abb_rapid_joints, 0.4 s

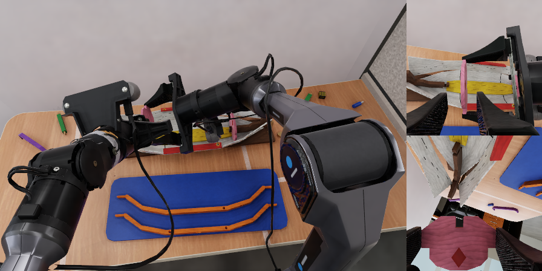R joints 7 101 -62 69 61 45, 340 66 162, 12 84 -53, -95 -6 -31, 79. L joints -6 60 -41 -15 29 -1, 298 91 210, 73 -22 -65, -4 -96 28, 31. Camera -31 6 646, 56 -7 -83, -12 -99 0
T_ROB_R: MoveAbsJ [6.9,100.8,-62.2,69.3,61.3,45.2], vmax, fine, tool0;
T_ROB_R: g_MoveTo 79.0;
T_ROB_L: MoveAbsJ [-5.8,59.6,-40.9,-15.1,29.2,-1.3], vmax, fine, tool0;
T_ROB_L: g_MoveTo 30.7;

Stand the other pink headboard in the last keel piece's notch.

T_ROB_R: MoveAbsJ [7.1,100.2,-62.2,69.5,61.9,45.2], vmax, fine, tool0;
T_ROB_R: g_MoveTo 65.5;
T_ROB_L: g_MoveTo 29.8;
